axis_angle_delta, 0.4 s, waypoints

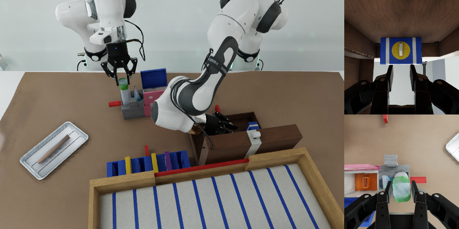R 379 -202 177, 37 6 -93, 15 -99 -1, 41. L 559 235 91, -9 87 -48, -100 -10 1, 30. Camera 1060 -13 860, -60 1 -80, 1 100 0

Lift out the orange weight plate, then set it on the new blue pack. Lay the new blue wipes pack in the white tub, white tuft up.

right position: -0.1 -0.1 -0.7; rotation: -0.19 0.53 -0.82 0.5; gripper: 4.0
left position: 0.0 0.0 0.0; rotation: -0.24 -0.59 0.77 0.1; gripper: 3.0
